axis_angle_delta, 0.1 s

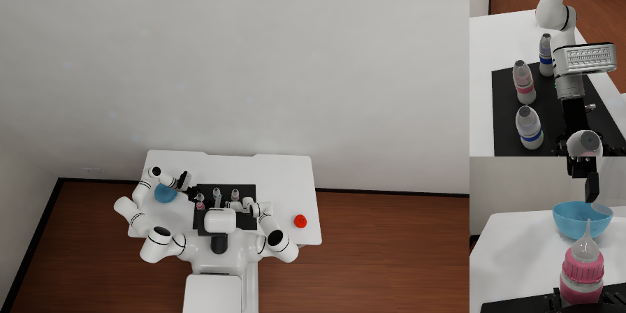R 281 155 47, 9 88 -46, 99 -11 0, 47. L 302 148 181, -12 -63 -77, -98 22 -2, 43. Camera -120 -47 1480, 47 0 -88, 1 -100 1

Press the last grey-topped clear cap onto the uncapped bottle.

right position: 0.0 -0.1 -0.2; rotation: -1.00 0.01 -0.06 0.6; gripper: 0.3
left position: -1.9 0.9 -3.1; rotation: -0.18 0.48 -0.86 2.9; gripper: 0.0
